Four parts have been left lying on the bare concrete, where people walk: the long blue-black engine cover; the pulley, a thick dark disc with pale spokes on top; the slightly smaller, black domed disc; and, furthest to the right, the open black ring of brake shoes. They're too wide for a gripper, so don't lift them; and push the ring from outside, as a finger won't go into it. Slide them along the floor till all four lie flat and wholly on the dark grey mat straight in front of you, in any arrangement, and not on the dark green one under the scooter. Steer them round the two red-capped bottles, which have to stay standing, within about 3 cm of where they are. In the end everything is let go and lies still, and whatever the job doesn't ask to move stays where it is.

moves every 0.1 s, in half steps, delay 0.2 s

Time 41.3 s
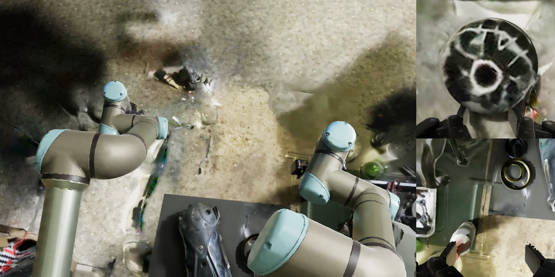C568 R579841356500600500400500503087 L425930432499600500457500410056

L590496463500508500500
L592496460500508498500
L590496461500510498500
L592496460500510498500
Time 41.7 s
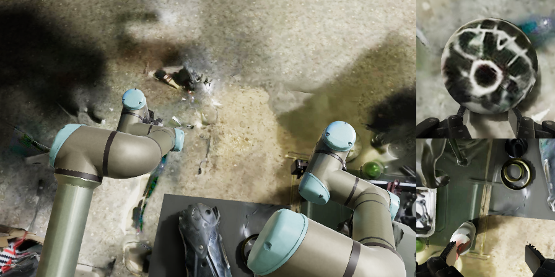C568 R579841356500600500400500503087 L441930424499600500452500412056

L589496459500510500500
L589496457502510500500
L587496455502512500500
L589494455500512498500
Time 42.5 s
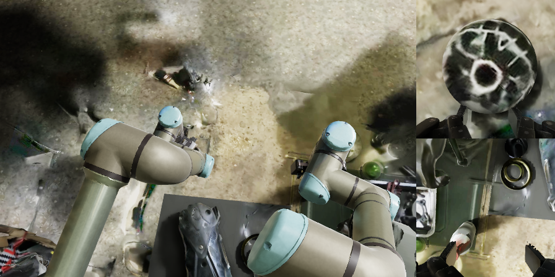C568 R579841356500600500400500503087 L472930408500600500441500419056

L585494449500518500500
L583496450500518498500
L583494446500520498500
L581496446500522498500
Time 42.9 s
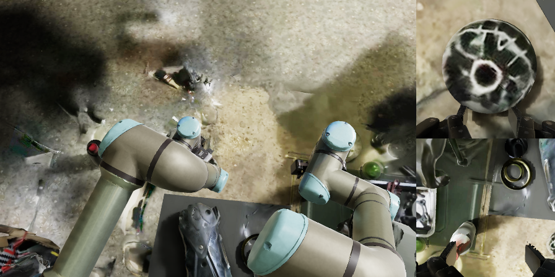C568 R579841356500600500400500503087 L487930399500600500433500426056

L582496442500526500500
L580496442500528500500
L579496438500532500500
L575496437500536498500
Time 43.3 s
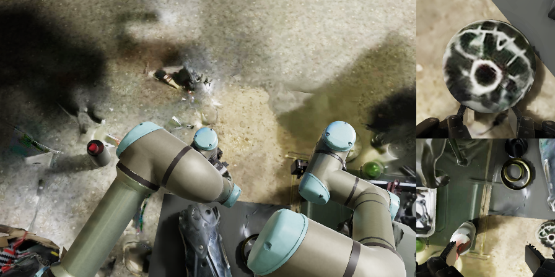C568 R579841356500600500400500503087 L501930388500600499423500436056

L573498431500540498500
L571494432500544498500
L566496427498548498500
L564496425498550498500
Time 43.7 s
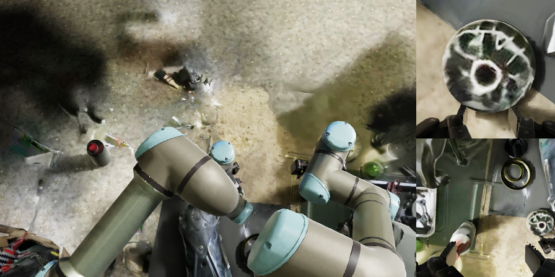C568 R579841356500600500400500503087 L514930376500600499411500455056

L553496430498546498500
L547496433500542498500
L534496446500534500500
L529496453500528500500
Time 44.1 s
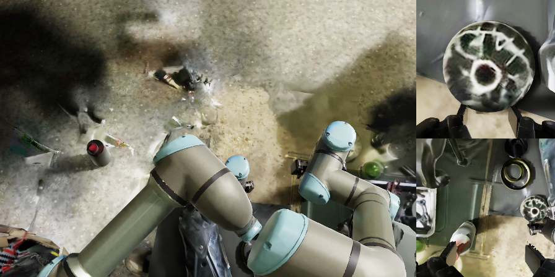C568 R579841356500600500400500503087 L524929363500600497401500484056

L500500500500500500500
L500500500500500500500
L478502533500482500500
L500502492
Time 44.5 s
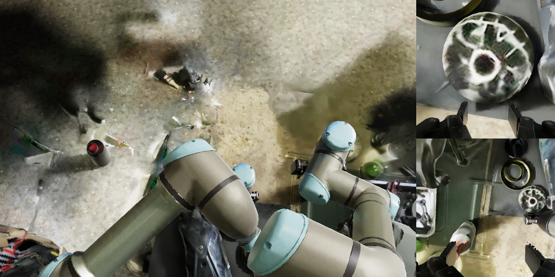C568 R579841356500600500400500503087 L526929360500600497400500491056

hold
hold
hold
L501494504500500500532
L500488508500500500532
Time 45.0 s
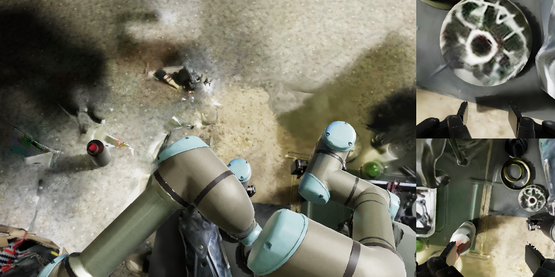C568 R579841356500600500400500503087 L525929361500600497401500488056

L498468521500500500530
L498452529502500500516
L494430538
L488416541
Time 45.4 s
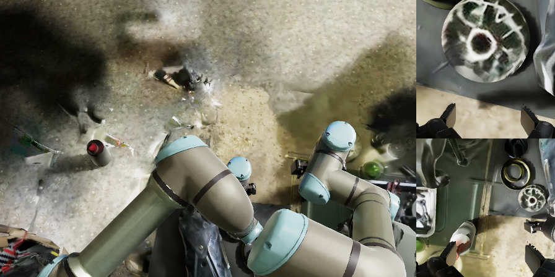C568 R579841356500600500400500503087 L525926363500600497401500488086

L479400545
L473392545502500500500
L464392542
L460392541504500499500
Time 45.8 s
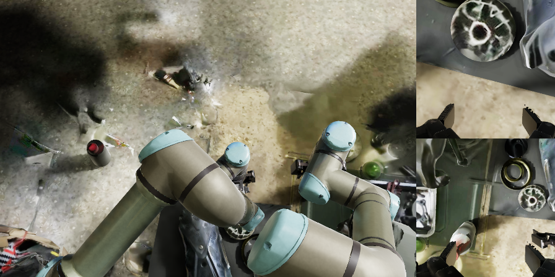C568 R579841356500600500400500503087 L522911370500600498401500488087

L453400537
L452406533
L455426528
L462440522
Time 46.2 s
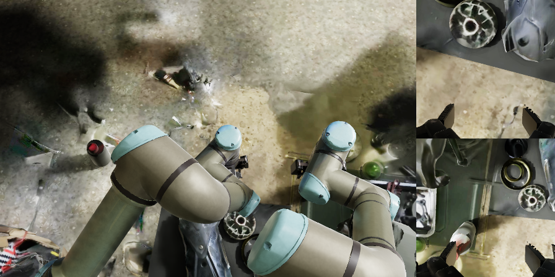C568 R579841356500600500400500503087 L514893377500600499401500488087

L473462516
L482474510
L491488504
L496492503
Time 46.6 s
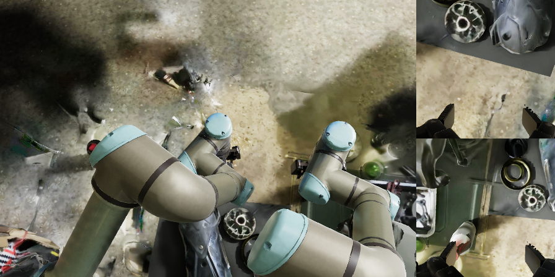C568 R579841356500600500400500503087 L508883381500600499401500488087

hold
hold
hold
hold
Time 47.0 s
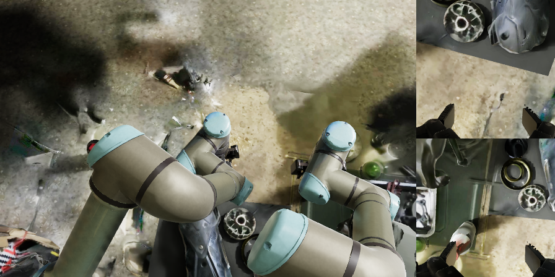C568 R579841356500600500400500503087 L507882381500600499401500488087

hold
hold
hold
hold
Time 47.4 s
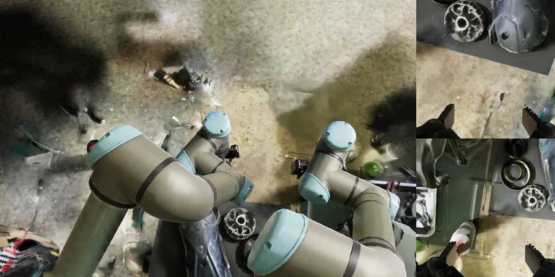C568 R579841356500600500400500503087 L507882381500600499401500488087

hold
hold
hold
hold
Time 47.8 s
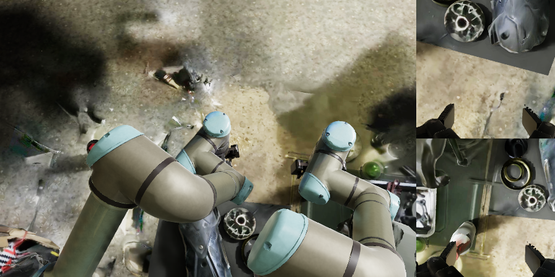C568 R579841356500600500400500503087 L507882381500600499401500488087

hold
hold
hold
hold
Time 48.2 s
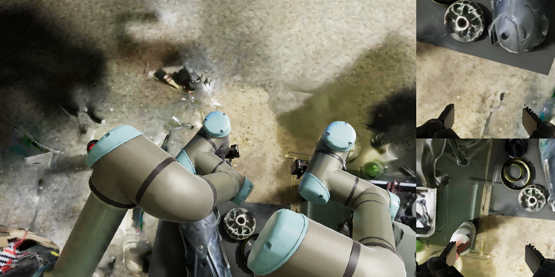C568 R579841356500600500400500503087 L507882381500600499401500488087

done
